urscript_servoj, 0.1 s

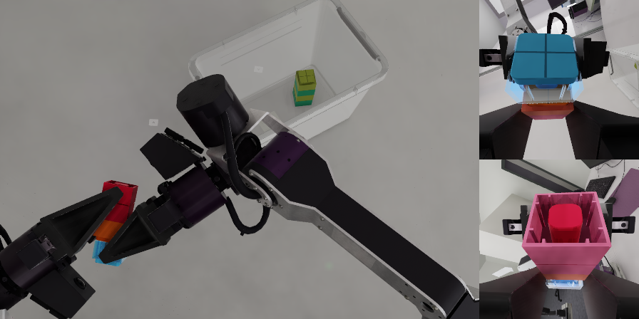R joints 44 110 106 -37 -69 29, 207 142 345, -48 84 -24, 42 -2 -91, 31. L joints -3 57 28 53 53 91, 263 137 370, 51 -82 26, 43 -2 -90, 31. Camera 49 11 946, 40 -2 -92, -5 -100 0
servoj([0.7738, 1.9267, 1.8562, -0.6488, -1.2063, 0.5080]) # right
rq_move(166) # right
servoj([-0.0507, 0.9876, 0.4917, 0.9211, 0.9219, 1.5905]) # left
rq_move(165) # left

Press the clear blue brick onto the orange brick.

servoj([0.7592, 1.8980, 1.8124, -0.5809, -1.1974, 0.5283]) # right
rq_move(255) # right
servoj([-0.0601, 0.9827, 0.4837, 0.9168, 0.9466, 1.5877]) # left
rq_move(255) # left
